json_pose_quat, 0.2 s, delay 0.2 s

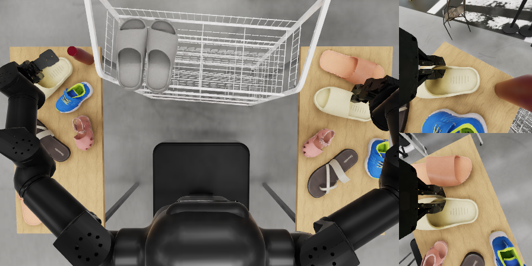R 391 -602 -36, -1 0 -100, -93 38 0, 6. L 478 670 -31, 21 30 -93, -79 -51 -34, 8. Camera 301 7 1109, -6 1 -100, 1 -100 -1
{"right": {"position": [0.391, -0.602, -0.036], "rotation": [0.003, 0.559, -0.829, -0.001], "gripper": 0.006}, "left": {"position": [0.478, 0.670, -0.031], "rotation": [0.184, -0.869, 0.459, -0.026], "gripper": 0.008}}

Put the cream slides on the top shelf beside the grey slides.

{"right": {"position": [0.392, -0.603, 0.006], "rotation": [0.001, 0.558, -0.830, 0.000], "gripper": 0.000}, "left": {"position": [0.479, 0.669, 0.010], "rotation": [0.184, -0.868, 0.461, -0.027], "gripper": 0.000}}
